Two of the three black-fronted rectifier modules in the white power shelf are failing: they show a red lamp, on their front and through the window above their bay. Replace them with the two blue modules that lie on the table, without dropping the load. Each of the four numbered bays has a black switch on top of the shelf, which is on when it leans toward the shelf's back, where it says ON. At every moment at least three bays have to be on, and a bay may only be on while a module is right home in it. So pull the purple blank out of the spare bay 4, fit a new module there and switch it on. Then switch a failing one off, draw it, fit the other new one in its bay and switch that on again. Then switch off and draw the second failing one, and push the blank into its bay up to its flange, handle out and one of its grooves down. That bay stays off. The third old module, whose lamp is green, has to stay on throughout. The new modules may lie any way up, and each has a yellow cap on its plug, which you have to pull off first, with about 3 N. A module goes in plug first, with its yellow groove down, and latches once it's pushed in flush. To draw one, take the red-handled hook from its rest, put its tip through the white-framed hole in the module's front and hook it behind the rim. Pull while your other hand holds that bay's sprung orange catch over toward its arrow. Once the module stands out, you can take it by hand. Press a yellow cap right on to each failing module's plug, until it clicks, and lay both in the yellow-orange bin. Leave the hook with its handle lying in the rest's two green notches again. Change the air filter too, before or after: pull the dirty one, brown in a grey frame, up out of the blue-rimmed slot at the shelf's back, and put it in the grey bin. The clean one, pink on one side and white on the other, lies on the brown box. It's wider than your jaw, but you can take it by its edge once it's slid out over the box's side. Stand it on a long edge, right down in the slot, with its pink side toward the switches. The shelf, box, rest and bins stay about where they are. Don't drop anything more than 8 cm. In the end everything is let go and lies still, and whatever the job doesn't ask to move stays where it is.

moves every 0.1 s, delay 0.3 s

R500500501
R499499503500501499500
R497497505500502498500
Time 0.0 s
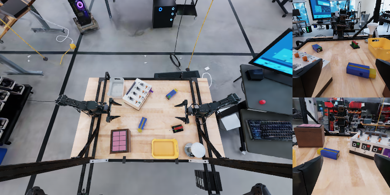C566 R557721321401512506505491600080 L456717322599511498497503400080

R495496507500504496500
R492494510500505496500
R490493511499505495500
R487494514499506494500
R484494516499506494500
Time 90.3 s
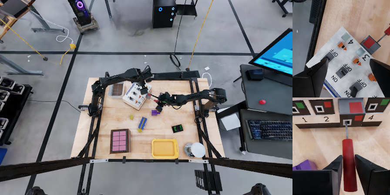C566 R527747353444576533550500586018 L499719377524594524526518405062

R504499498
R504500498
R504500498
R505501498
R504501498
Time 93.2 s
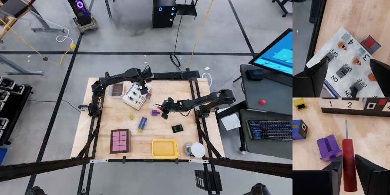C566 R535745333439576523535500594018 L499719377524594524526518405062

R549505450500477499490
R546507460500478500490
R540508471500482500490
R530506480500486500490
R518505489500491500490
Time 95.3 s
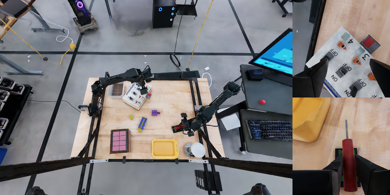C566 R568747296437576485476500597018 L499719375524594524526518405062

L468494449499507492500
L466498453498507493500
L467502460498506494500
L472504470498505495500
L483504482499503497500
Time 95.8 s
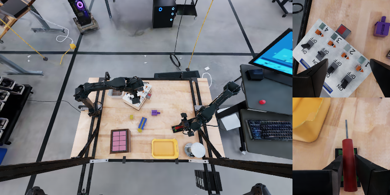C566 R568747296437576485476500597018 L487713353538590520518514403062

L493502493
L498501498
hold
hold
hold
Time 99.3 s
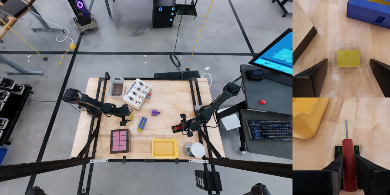C566 R568752296437576485476500597018 L470759321560580499497500400062

R500504500 L502500500501500500460
R500502500500501500523 L501493500500500500470
R500500500500501500523 L501487500500500499487
R500500500500500500517 L500485500500500499487
L500486501500499500487
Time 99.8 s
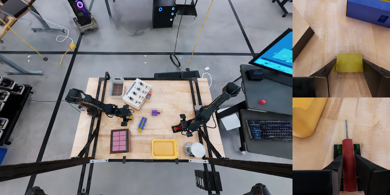C566 R568754296437576485477500597020 L471761321559580499497501400035

L501485500
L501490500
R501477501500500500528 L501481500
R501454500500500500528 L501469500
R500466501500501499518 L501476500
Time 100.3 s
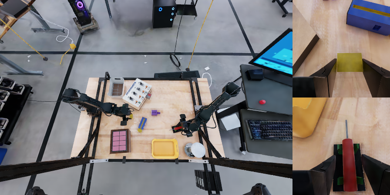C566 R568754296437576485477500597039 L471755321559580499497501400035

R500488500 L500491501
hold
hold
hold
R497497500
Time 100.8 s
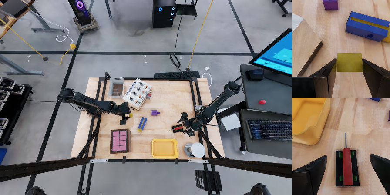C566 R568743296437576485478500597067 L472746321560580499497501400035

R492495503501502499500
R485490506501506498500
R477485509502508497500
R469481513502510496500
R462480518502512494500
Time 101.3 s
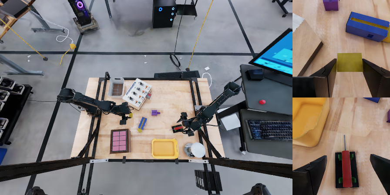C566 R566741296437577487480500598067 L472746321560580499497500400035

R455481524501514493500
R451483532501515493500
R448485540500516493500
R448489547500516492500
R450493555499517492500
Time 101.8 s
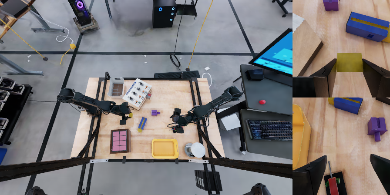C566 R548733305444583502500498600067 L472746321560580499497501400035

R454497562498517493500
R460502567497516494500
R467506568497515494500
R475509565497513494500
R482509560497511496500
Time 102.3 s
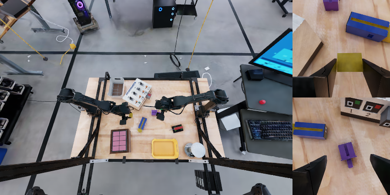C566 R523730331458590515529498596067 L472746321560580499497501400035

R489509551497509497500
R494508538497507498500
R497505522498504498500
R499501509
R500500502
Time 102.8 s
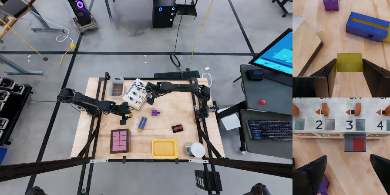C566 R512735360469593517548500588067 L472746321560580499498501400035

hold
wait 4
R498506501
R496511502
R495515503
R495515503
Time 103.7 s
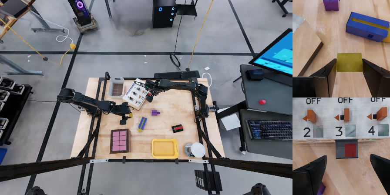C566 R512736364471594516550500587067 L472746321560580499498501400035

R495514502
R496514502
R497510501
R498508501
R497508502
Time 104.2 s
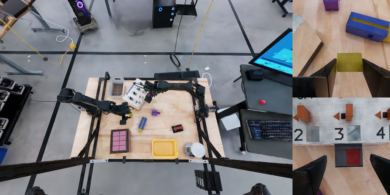C566 R510743365471594516550500587067 L472746321560580499498501400035

R498505501500500501462
R499501501500500501462
R501501500500500500474
R500500499500500500487
R500499500500501500487
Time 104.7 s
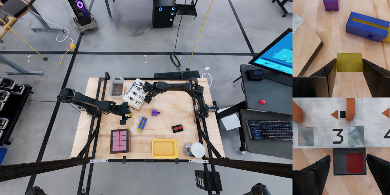C566 R509747366471594517550500587056 L472746321560580499498501400035

R500499500500500500486
R504499497
R510500494
R513501492
R513501492
R513501493
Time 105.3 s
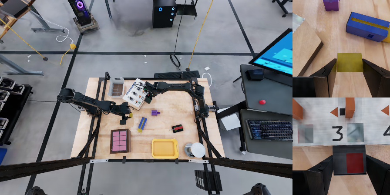C566 R510746365470594516550501587044 L472746321560580499498501400035

R510500494
R510500494
R511500493
R513501493
R513501493
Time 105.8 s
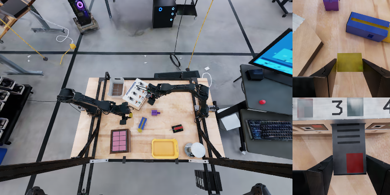C566 R516747362470594516549501587044 L472746321560580499498501400035

R513500492
R509500494
R509500494
R510499495
R511500494
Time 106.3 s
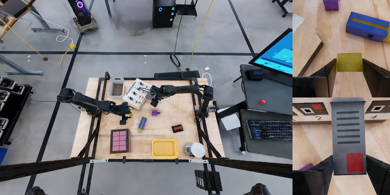C566 R522747358470594516549501587044 L472746321560580499498501400035

R510501494
R509500495
R507499496
R507500496
R506500496
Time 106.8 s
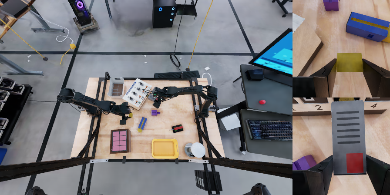C566 R527747355470594516549501587044 L472746321560580499498501400035

R504500498
R503488498
R505477498
R502481499
R500493499
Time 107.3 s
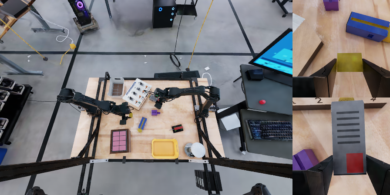C566 R530747354470594516549501587044 L472746321560580499498501400035

hold
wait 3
R496497494499499500490
R489492476498495499490
R481485451496490498490
R478480429494486497490
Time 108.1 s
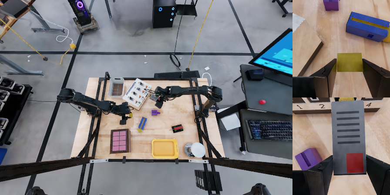C566 R530740353470594516549501587044 L472746321560580499498501400035

R482477417493485497490
R491477413494484496490
R499479418495485496490
R505483433496488496490
R505488459497493497490
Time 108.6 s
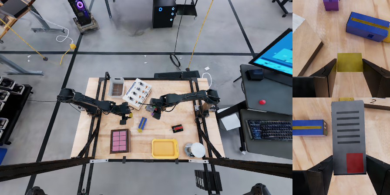C566 R522733328472596505534505594044 L472746321560580499498501400035

R503496484499497499490
R500500497
hold
hold
hold
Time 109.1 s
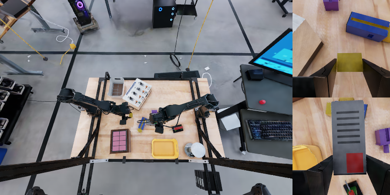C566 R523726300477597495518510598044 L472746321560580499498501400035

hold
L507495495499502499490
L523484485497505497490
L540470473495508493490
L548463465493510492490
L544466466493510493490
L530477476496507495490
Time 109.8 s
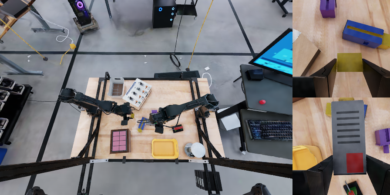C566 R523726300477597495518510598044 L475744319561579497496499400035

L513491490498503498490
L502499498
hold
hold
hold
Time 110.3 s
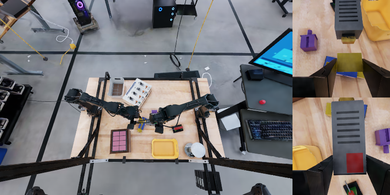C566 R523726300477597495518510598044 L493731306567572481482491402035

L503500499
L507499498500501501490
L506498498
L506498498500500501490
L506498498
L506498498500500501490
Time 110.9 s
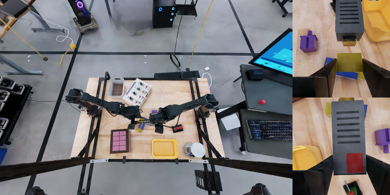C566 R523726300477597495518510598044 L494731306567572481482491402035

L506498498
L506499499
L505499499
L505499499
L505499499
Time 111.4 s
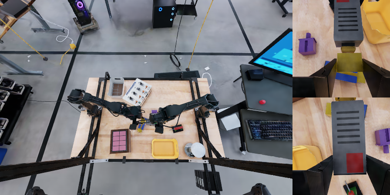C566 R523726300477597495518510598044 L497730305566573481481491402035

L505499499
L503499499
L503499499
L505498499
L506499499
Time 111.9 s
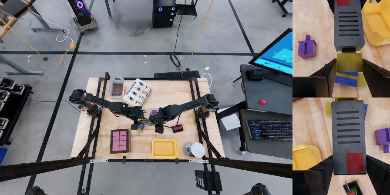C566 R523726300477597495518510598044 L499730304565573481482491402035

L505498499
L505499500
L505499499
L504498499
L502498499
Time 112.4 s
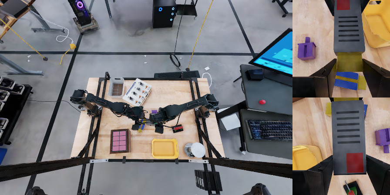C566 R523726300477597495518510598044 L501730304565573481482491402035

L502498500
L502498500
L502498500
L501498500
L501498500
L502497499
L501498500
L500499500
L500499500499499498490
L499500500499499499525
L500499499500500499525
L500499499500500499519
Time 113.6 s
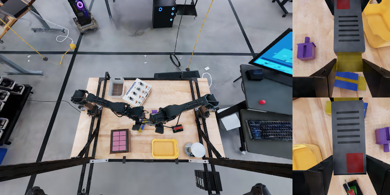C566 R524726300478597495518509598044 L502730304565574481482491402035

hold
hold
hold
hold
L500488500
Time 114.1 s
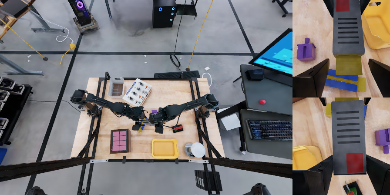C566 R523726300476597495518510598044 L502730304566572481482490402058

L500474500
L501468501
L500469501
L500482500
L500493500
hold
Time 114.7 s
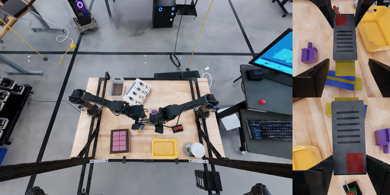C566 R523726300477597495518510598044 L502721304566572480482490402058

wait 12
R502501493
R505502473498498500490
R512504448495496501490
R521506428492494500490
R531508418491493499490
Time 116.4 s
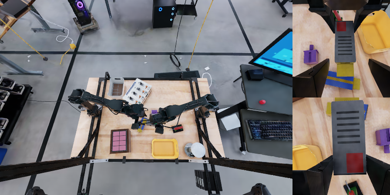C566 R523726300477597495518509598044 L502717304566572481482490402058

R539507418491493499490
R543508428493494498490
R538506444494495498490
R525503466496497499490
R511502487
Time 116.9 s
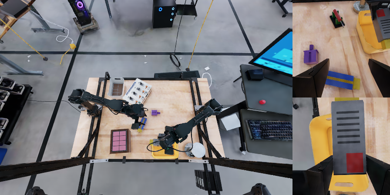C566 R538730262478596480507522597044 L502717304566572481482490402058

R502500498
hold
hold
hold
hold
